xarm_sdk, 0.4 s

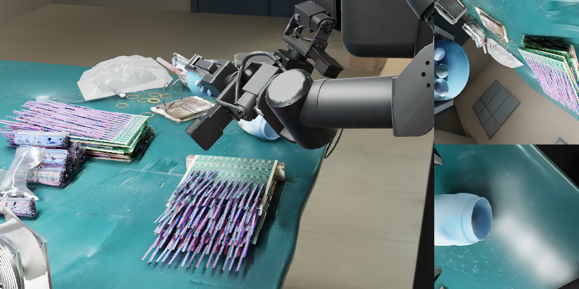R 202 -154 77, 37 12 -92, 60 72 34, 107. L 287 67 192, 74 -66 -13, 50 40 76, 72. Camera -139 1218 561, 30 -87 -38, -94 -33 0
right.set_servo_cartesian([201.6, -154.3, 77.1, 159.7, 11.4, 135.9])
right.set_gripper_position(850)
left.set_servo_cartesian([287.5, 67.4, 192.0, 100.0, 39.2, 54.3])
left.set_gripper_position(571)

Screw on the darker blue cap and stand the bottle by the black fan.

right.set_servo_cartesian([227.4, -148.5, 28.5, 159.5, 12.0, 135.7])
right.set_gripper_position(848)
left.set_servo_cartesian([287.5, 67.4, 192.0, 100.1, 39.3, 54.3])
left.set_gripper_position(248)
